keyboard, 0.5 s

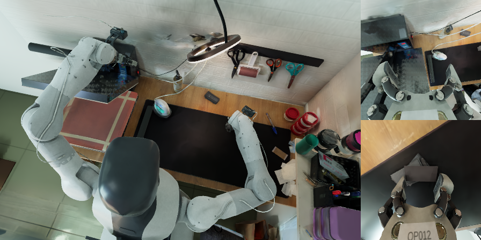R 343 1214 510, 22 94 26, 76 0 -66, 74. L -262 835 705, 21 83 52, 93 0 -37, 126. Camera 1234, 0 91 42, 100 0 0

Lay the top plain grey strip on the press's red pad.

R> z12
